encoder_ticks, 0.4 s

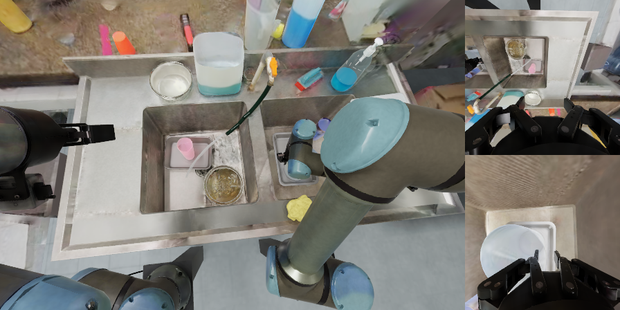R joints 72 -54 131 -165 -99 -14, 432 -289 164, -9 -12 -99, 4 99 -12, 38. L joints 71 -125 112 -103 -82 -15, 379 303 712, 46 1 -89, 2 100 2, 88. Camera 188 57 1087, 31 -8 -95, -10 -99 5
2869,1433,3536,176,927,1885,38,2861,620,3325,873,1120,1879,88

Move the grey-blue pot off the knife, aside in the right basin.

2868,1442,3535,169,927,1884,0,2861,620,3325,873,1120,1879,88
